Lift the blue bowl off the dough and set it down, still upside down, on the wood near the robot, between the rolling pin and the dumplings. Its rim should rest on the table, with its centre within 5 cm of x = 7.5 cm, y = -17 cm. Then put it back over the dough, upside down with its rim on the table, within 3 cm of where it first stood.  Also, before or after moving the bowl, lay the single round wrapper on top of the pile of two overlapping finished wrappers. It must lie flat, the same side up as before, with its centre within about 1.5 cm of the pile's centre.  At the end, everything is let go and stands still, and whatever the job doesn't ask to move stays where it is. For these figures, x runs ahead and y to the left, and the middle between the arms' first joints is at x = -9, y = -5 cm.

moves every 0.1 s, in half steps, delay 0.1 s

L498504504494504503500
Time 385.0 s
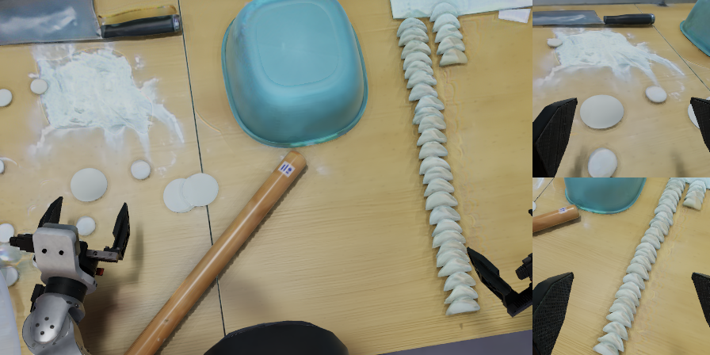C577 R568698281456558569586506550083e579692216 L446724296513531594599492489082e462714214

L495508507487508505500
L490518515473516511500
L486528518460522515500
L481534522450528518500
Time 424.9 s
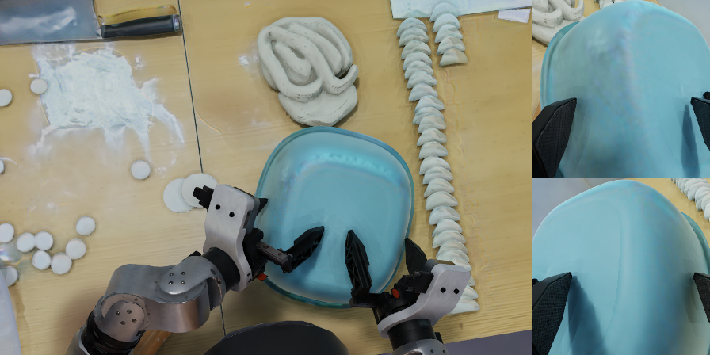C577 R536709280481534592583555497085e582683214 L511705287567547557574453451083e452708240

R491494441510494501500 L533516409485534490500
R490502450508492503500e493478477 L530526419483530490500
R489510456506490503500e497486488 L527532427483526490500e484502464
R484518468504488502500 L523536442483522492500e488502466
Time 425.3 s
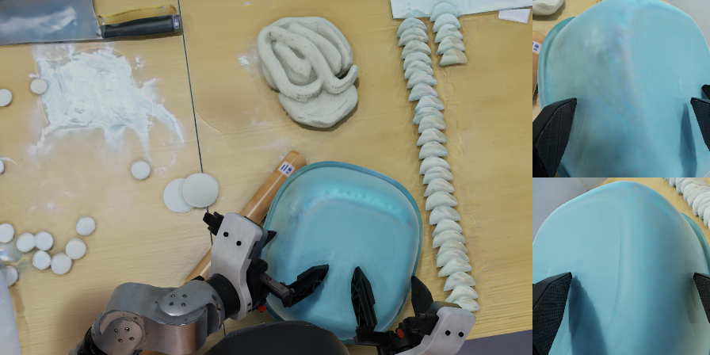C577 R538713270484535592583555493085e580679206 L513710277572551547569451446083e451709235

R483522474502488502500 L524536452483518490500
R482524482502488502500 L523532462483514488500
R482524484500488504500 L520532464485514488500
R481516488502488504500 L520524468487514488500
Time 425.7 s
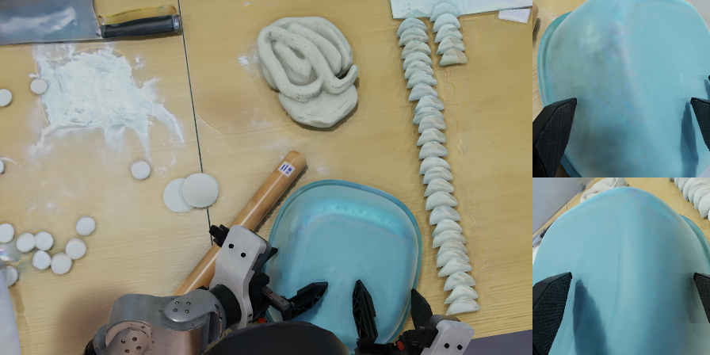C577 R539718268485536592583556492085e579680206 L514717274573554542568450446083e450709230

R481512488502488502500 L522516470490512487500
R479506487502488502500 L522508470490510487500
R479502487502488500500 L522502470490510487500
R479496489502488500500 L521496472490510487500
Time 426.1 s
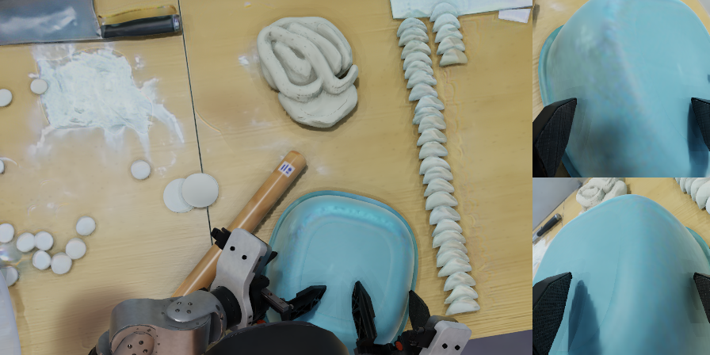C577 R539721267485536592582556491085e578682206 L514721273573555541568450446083e450710228

R479494489504488500500 L521494472490510487500
R479492489504488502500 L520494470490510485500
R479492489504488502500 L522492470490510485500
R479490489504486502500 L521492472490510485500
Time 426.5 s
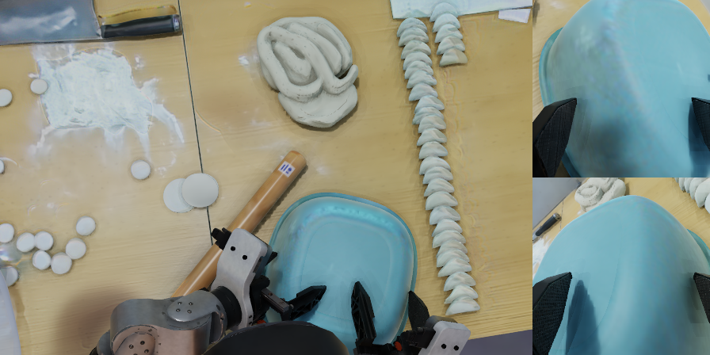C577 R539722267485537592582556491085e578683206 L514722273573555541568450446083e451710228

R479490489504486500500 L521490472491510487500
R479490489504486500500 L521490472491510487500
R479490489504488500500 L519490472491510487500
R479490489504488500500 L521490472491510487500
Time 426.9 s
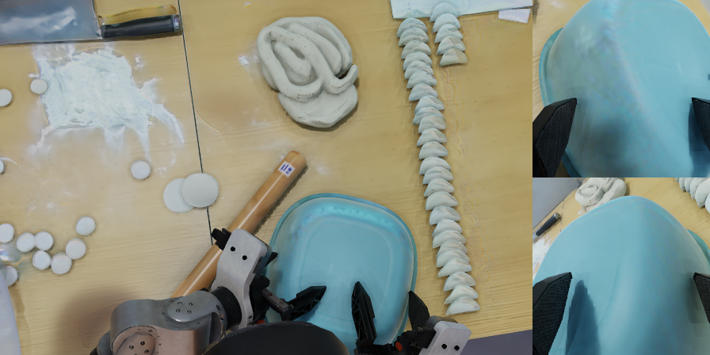C577 R539722267485536592582556491085e578683206 L514722273573555541568450446083e451710227

R483490490504488500500 L517490474491510487500
R485490488504486500500 L513490473491510487500
R493490487504486500500 L503490474491510487500
R500490486502488502500 L495488477491510487500
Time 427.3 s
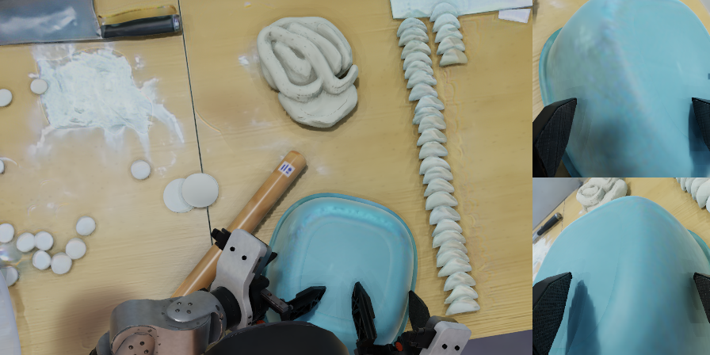C577 R539721267483536592582556493085e578682206 L513722273573555540567450445083e450710227

R508494485500492500500 L490488481491508487500
R516496486 L483492488491504489500
R516496488 L483496494493500491500
R518500488 L482500498495498495500
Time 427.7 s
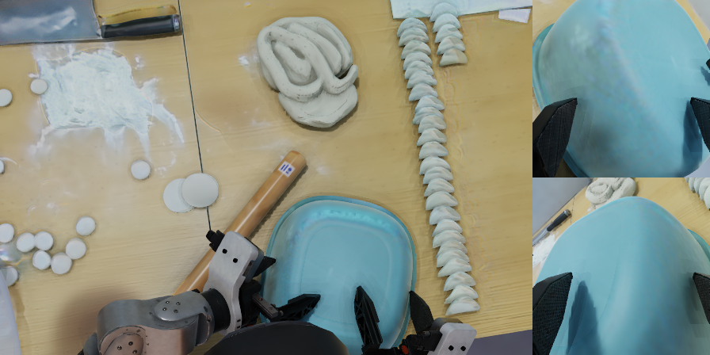C577 R539720266478534591581558498084e580680207 L512720270579551534561445442082e448708227

R514502488 L484504502494496499500
R512504487 L485506504496494502500
R512504487 L485506504496494502500
R512504487497502496500 L485506506496492502500
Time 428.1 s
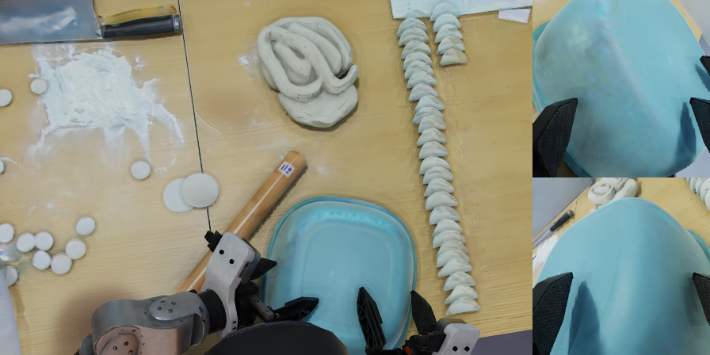C577 R540720266477533591581559499084e580679208 L512719269581550532558443442082e447708226

R511504489497502496500 L485506506496492502500
R513506490495502495500 L485508506496492502500
R509504491497502496500 L487508509498492504500
R507504495 L491506507498494502500
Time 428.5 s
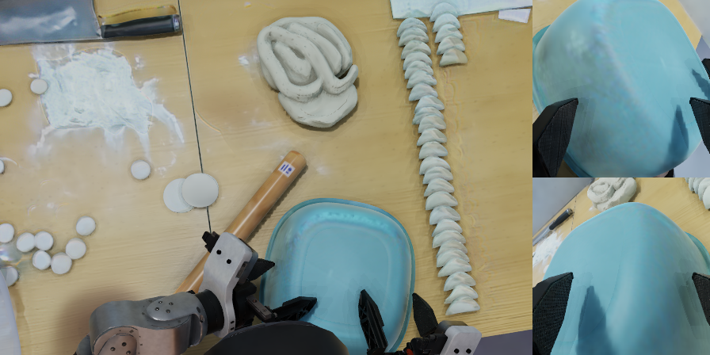C577 R540720265477534591581558499083e581678208 L511719270580550533559443443081e446708226

R504502498 L496504503
hold
hold
hold
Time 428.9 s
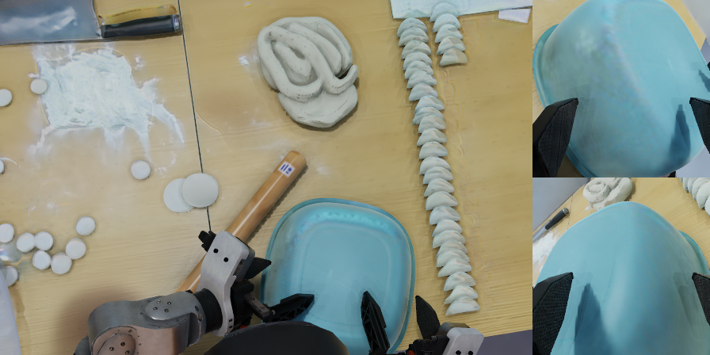C577 R541721265478535591582557498083e581678208 L511720270579550534560443445081e446708225

R496500500 L502502498
R494502501 L504504497
R489506505 L511508495
R485508508 L517510492
R485508508 L517508492
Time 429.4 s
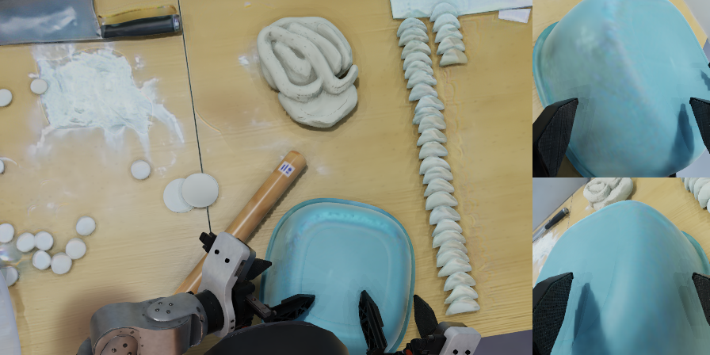C577 R540721266478535591582557498083e580679207 L511721270579551535561442446081e447708225

R485506506 L513504493
R490504503 L509502495
R490504499 L507502493
R492502499 L507500491
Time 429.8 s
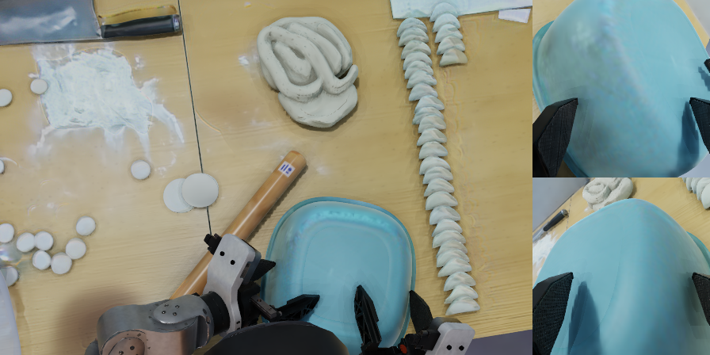C577 R539721267480535592582557497083e579681207 L512721270578551536562443446081e448709224

R492502499 L507500491
R492502499 L507500491
R492502499 L507500493
R492502499 L507500493
R494502499 L505500493
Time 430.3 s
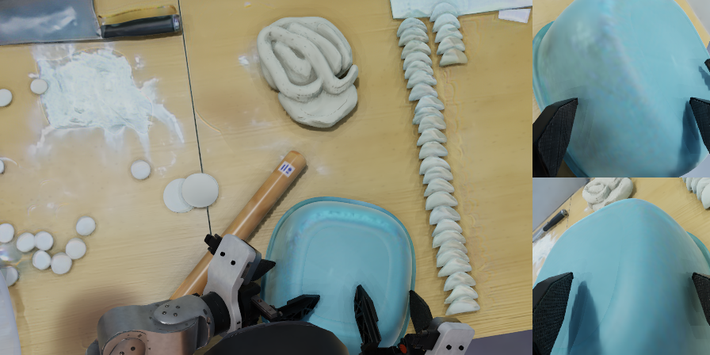C577 R539722267480535592582557497083e579681207 L512722270578551536562444446081e448709224

R494500499 L505500493
R492500499 L505500493
R492500499 L505500493
R492500499 L505500493
R492500499 L505500493
R488500501 L513502491
R486500500 L513502491
R486500500 L513500491
R484500498 L511500489498506500500
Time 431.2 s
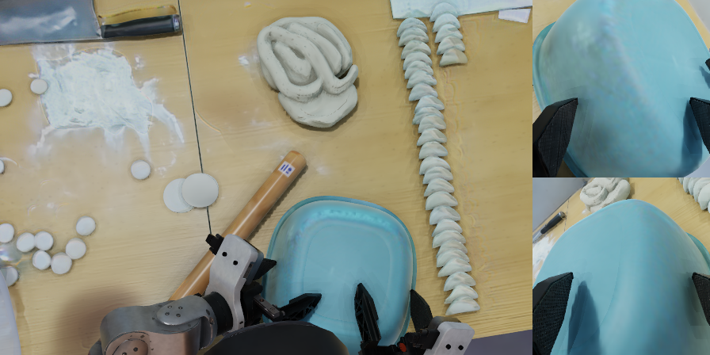C577 R539722267482535592582556495083e579682207 L513722271577551537563445446081e449709224

R484500498500494502500 L512500487498506498500
R482498498500494502500 L512498487496506498500
R482492498500492500500 L512490487497506496500
R482484498502492500500 L512484485498508496500
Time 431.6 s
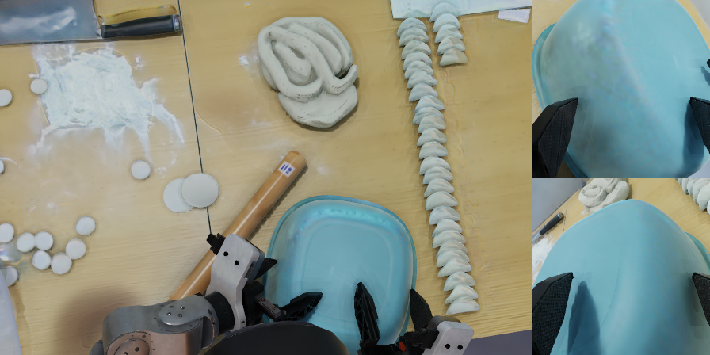C577 R539722267483535592583556494084e579682207 L513722271576552538564446446081e449709225

R482466496506492501500 L512464485501508494500
R482448498510492503500 L512446485503508492500
R483434504512494503500 L516428488505506489500
R485432504514494504500 L516426488505506489500
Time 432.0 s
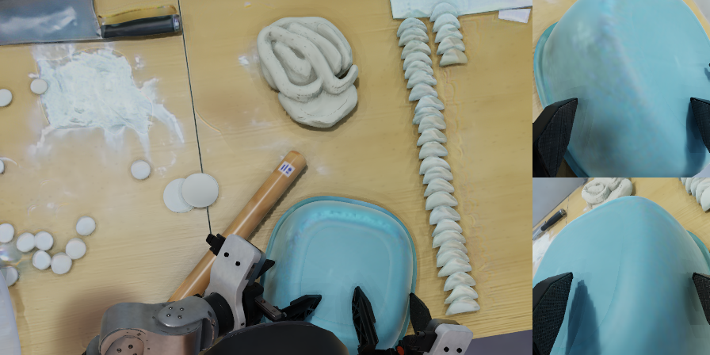C577 R538718266482536591584555495084e579679206 L512718270575554538565448445082e448708227

R485444504512494503500 L518438488503506488500
R485456504512494503500 L516450488501508488500
R485470504510494503500 L516466488499508488500e486486514
R485478504508494503500 L518476486497508488500
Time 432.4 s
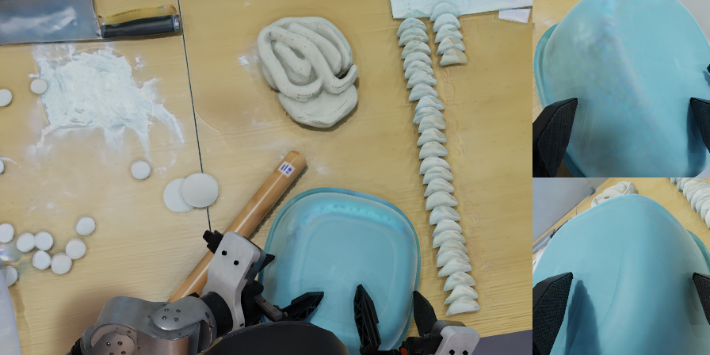C577 R538711266482534592584555496084e580675205 L512711271575553540566450443082e446706232

R485484504508494503500 L520480488497506488500
R483484504508492503500 L518482488499508488500
R484484502508492503500 L518482486499508490500
R484484502508492503500 L518482486499510490500
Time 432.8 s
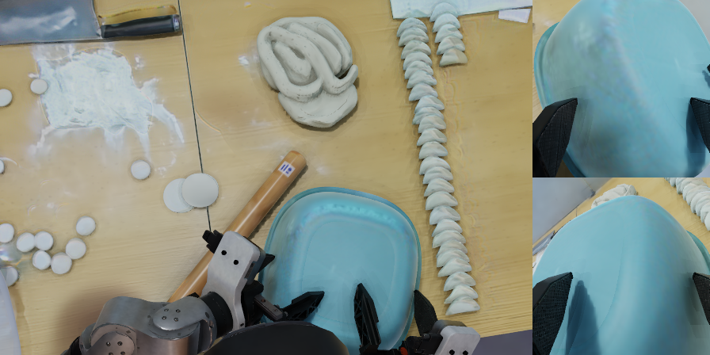C577 R538711266483534593584555495084e580675205 L512710271575553540566449444082e445705233

R484484502508492503500 L516482486499508490500
R484486502508492503500 L516482486499508488500
R486486502506492503500 L518482486499508488500
R486486502505492505500 L518482488499510488500
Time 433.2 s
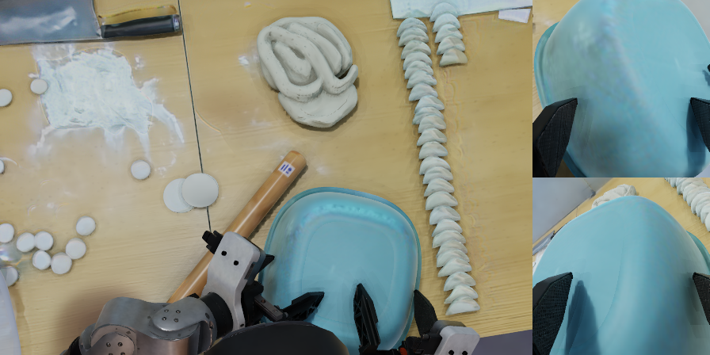C577 R538711266483533593584554496084e580675205 L512711270575553541566450444082e445705233

R486486502505492505500 L518482488499510488500
R484486502507492505500 L518482488499510488500
R484486502507492505500 L518480488499508488500
R484486502505492505500 L518482488499508490500
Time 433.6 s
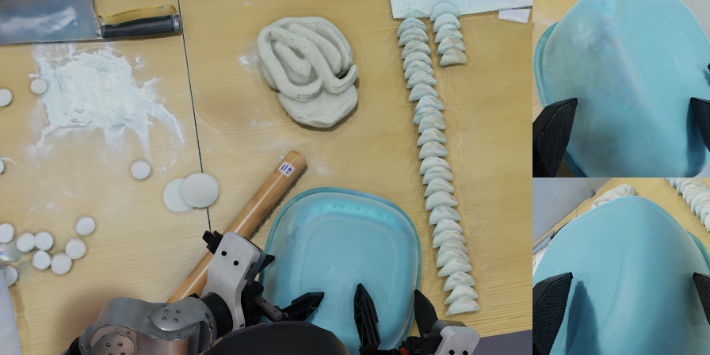C577 R538711266483534593584554495084e580675205 L512711270575553540566449444082e445705232

R483486506505492505500 L517480492499508488500
R481484510507490505500 L519478494499508488500
R478480519508490503500 L520474502501506488500
R477476527508490503500 L521470507501504488500
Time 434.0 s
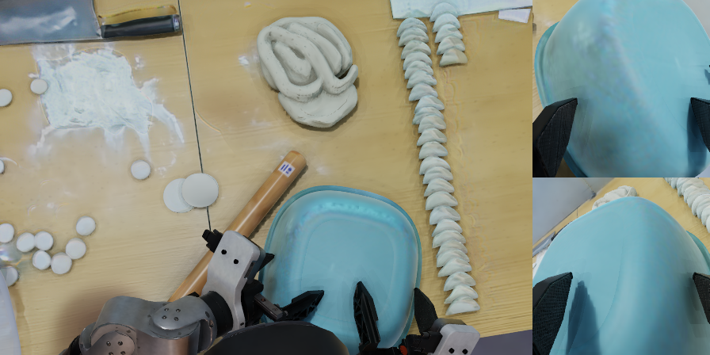C577 R538710267483533593584554496084e580676206 L512710271574553541566450444082e444705233

R471474537507488505500 L524466515502500486500
R469472545507484505500 L526464521500500484500
R465470554505484505500 L527460529500498482500
R463468560505482505500 L528458532500498482500
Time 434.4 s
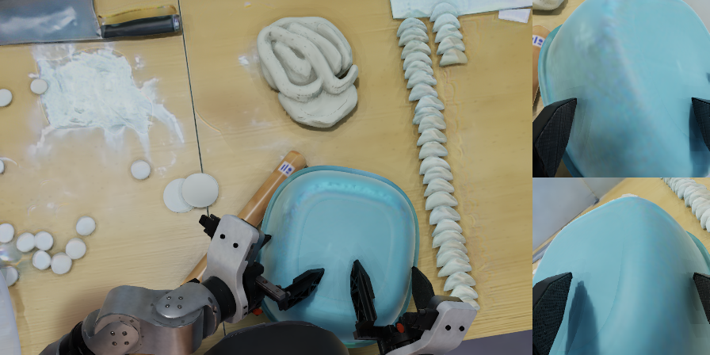C577 R537708274483532593584554497085e582679212 L512708278570552548571453448083e444703238

R462468564505480505500e534520639 L530456536500498480500
R462468562503480508500 L532456536500500480500
R463466560500482514500 L534454538500500480500
R460464562502482516500 L533452540503500478500
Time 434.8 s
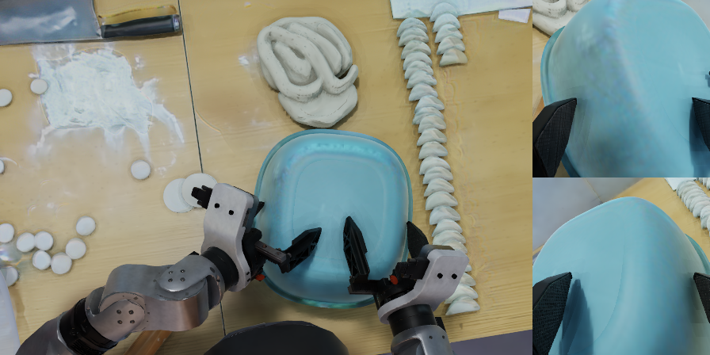C577 R535705287480532593586550502085e587681232 L510705289564551557577453456083e444699244

R460462566504480515500 L535452542505500478500
R457460569506478515500 L535452546507498479500
R457460575509478513500 L536454551509496479500
R455462575510478513500 L536456553509496479500
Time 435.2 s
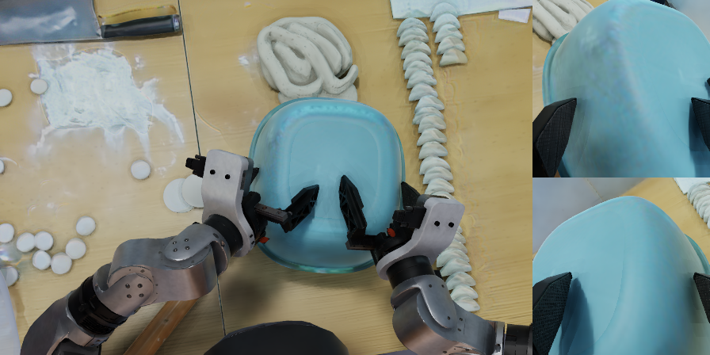C577 R534704299476535591586551503085e586678245 L509703300557550565581452465083e447698249

R453462577510478513500 L536458555510494481500
R452460579512476514500 L538458557510494481500e551506530
R452462579510476513500 L537460561512494481500e553506528
R448460578510474515500 L535460563512492481500
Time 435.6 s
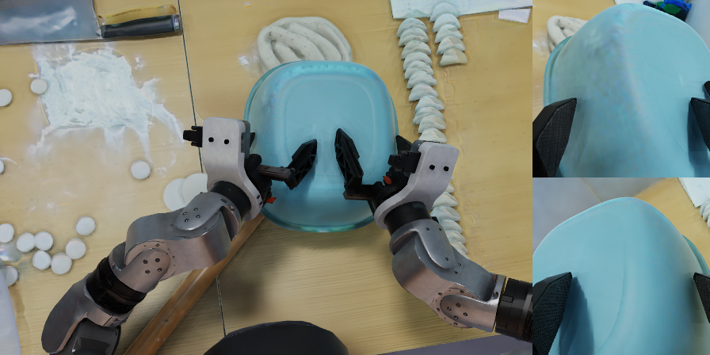C577 R533704314473535590586551506085e584677252 L508702312548547574584451476083e452699253

R447460576510474515500e475528537 L533460564514492484500
R447460576510476515500e471532539 L535460565514492484500
R449458576510476515500 L535462565514494486500
R451456577510476513500 L537464563512494485500
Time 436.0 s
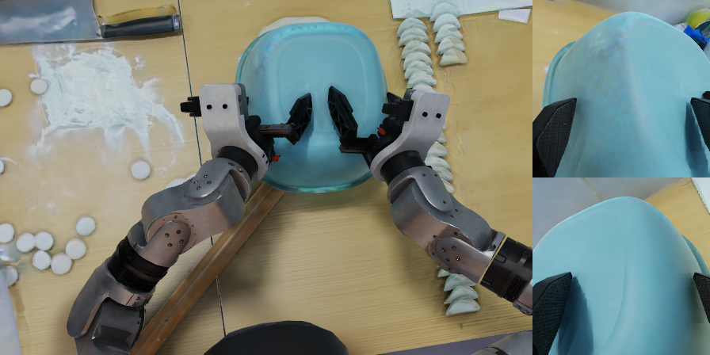C577 R530704328468535588585551511085e580680258 L506702326537544582586450488083e459698257

R451460575508478515500 L537468561512494487500
R451464573506478517500e452520547 L535470563512494487500
R450472565504478517500e449524542 L533476558511496489500
R453472559504478515500 L534480552509496489500
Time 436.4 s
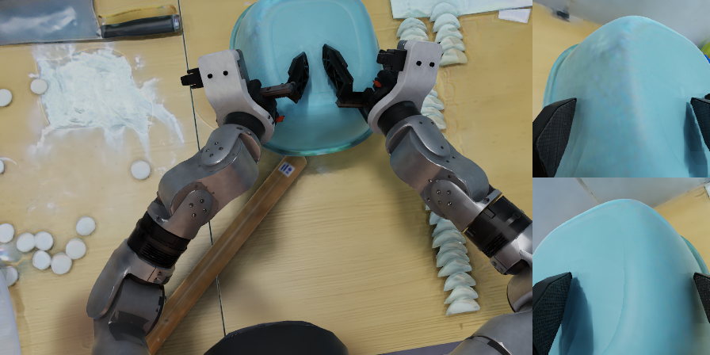C577 R529705341463536586584552514085e574683265 L504703337527542587586449499083e464695262

R458476547507482513500 L537490541509500489500
R457488537504484515500 L536500533507502491500
R457502521504486515500 L536514518507506493500
R458508515504488515500e462526512 L537520510507508493500
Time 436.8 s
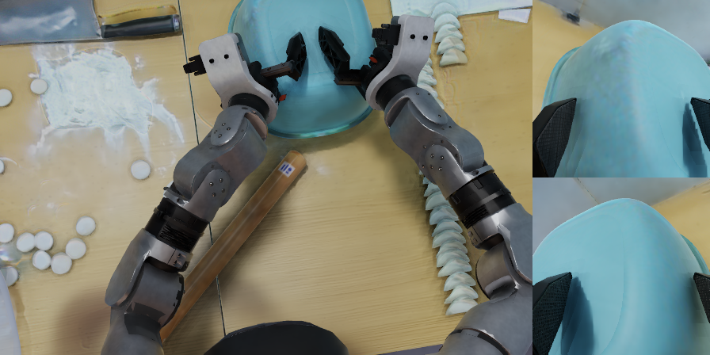C577 R528711348460539583584552516085e568685270 L503709344521543588585447506083e469694264

R461506509504490515500e465528506 L540518505507510493500
R463502508504490515500 L540518503507510493500
R463492508508490515500 L542510501509512493500
R463488510508490515500 L540506501509512495500
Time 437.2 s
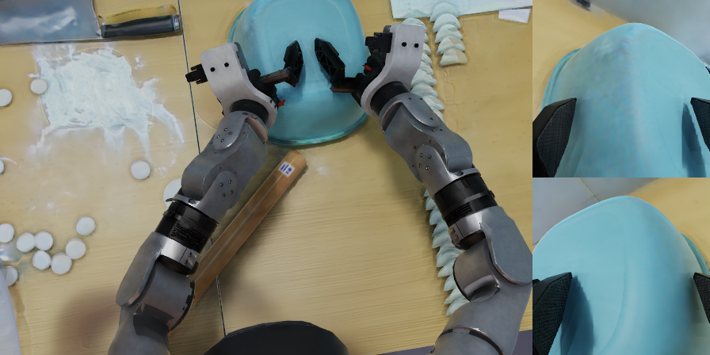C577 R528721349459542581584552515085e564690270 L503718345520544588584446508083e472695263

R461482509510490515500 L540498501509512495500
R463484506507492513500 L540490501509512495500
R461482503505492513500 L538486501507512495500
R462484501503490512500 L538488499504512497500
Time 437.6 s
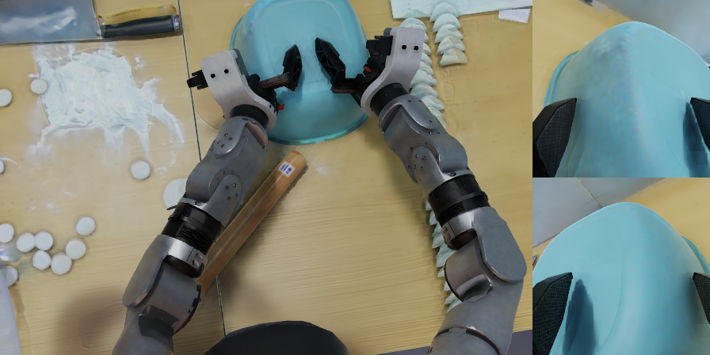C577 R528722350459538583583553518084e562691270 L503721346520541589583445507083e474695263

R462484499501490512500 L539488497504512498500
R462482497501490512500 L539488495502512498500
R460482497501492510500 L539488495502512498500
R460482497501492510500 L539488495502512498500
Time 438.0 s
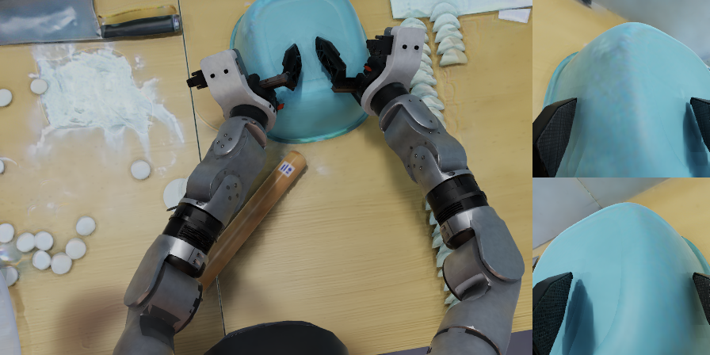C577 R528722350458537583583553518084e561691270 L503721346520540589583445507082e474695263

R460484497501492510500 L539488495502512498500
R460484497499490512500 L539488495502512498500
R460482497499490512500 L539488495502512498500
R462482496499490512500 L539488495502512498500
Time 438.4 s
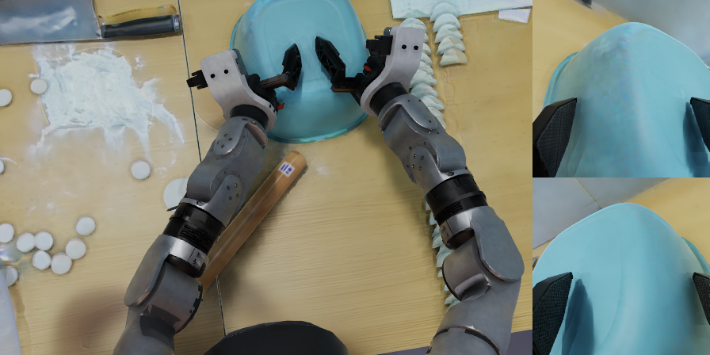C577 R528722350459537583583552518084e561691270 L503721346520540589583445507082e474695263

R462482496501490512500 L539488495502512498500
R460482497501490512500 L539488495502512498500
R468482498501490512500 L531488494502512498500
R476482499501490512500 L523486493500512498500
R492482501499492512500 L505486489500512498500
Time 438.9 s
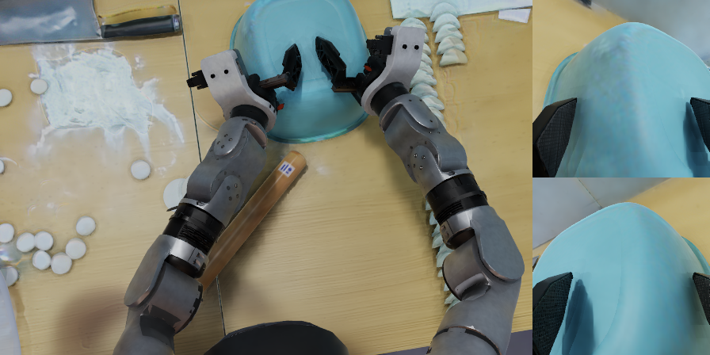C577 R528722350458537583583553519084e561691271 L503721346520540589583445506082e473695263

R507482505499494510500 L487486488500510496500
R524476505499496510500 L474478485502508498500
R541466507501500508500 L460468483
R557442495505506507500 L449444468506500499500
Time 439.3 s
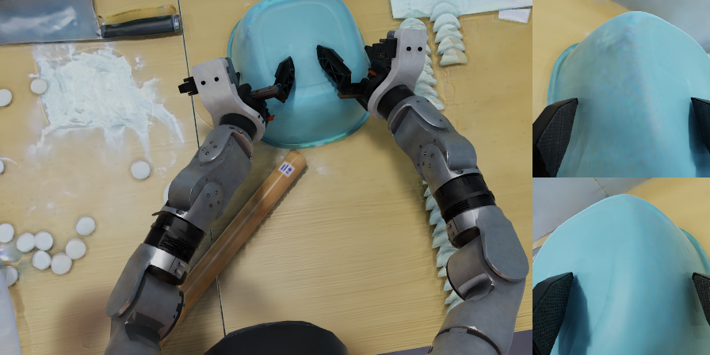C577 R529723348451539578580555523083e564690270 L500722342527542587583444502081e467698260

R565422480507508509500 L449426456506498497500
R553408460509504511500 L461414437508500497500
R542398455510502513500 L470414428508500497500
R530408465513502512500e544488449 L477426441510500497500
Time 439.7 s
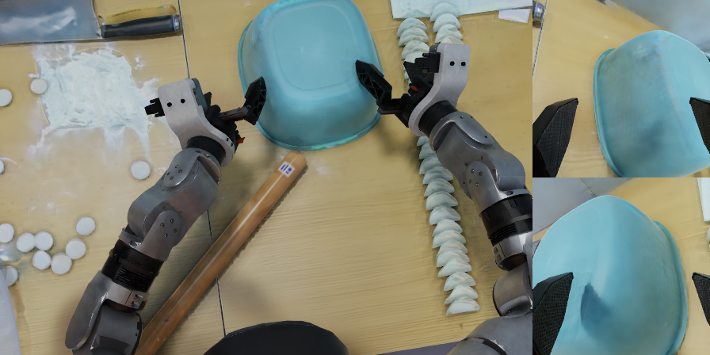C577 R541719340453542578582554520083e574687262 L492716331527544586583444503081e456702253

R520416482515504512500e525498463 L481438459510498497500
R513428506515504510500 L484456484508496499500
R514438518515506506500 L486468500506494501500
R510450521511506505500 L485476508506494501500
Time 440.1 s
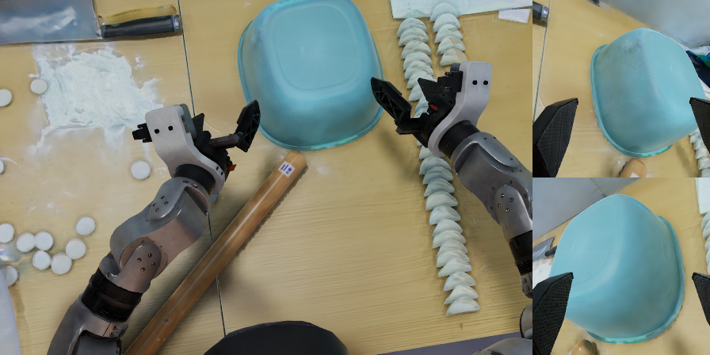C577 R544714333451541577579557521083e580686255 L490710323529542586582443500081e451703247

R510454521511506505500 L485480510506494501500
R510458519512506503500 L486478512506494499500
R510456521511506505500 L484480512506494501500
R508466517509506505500 L487482510506496501500
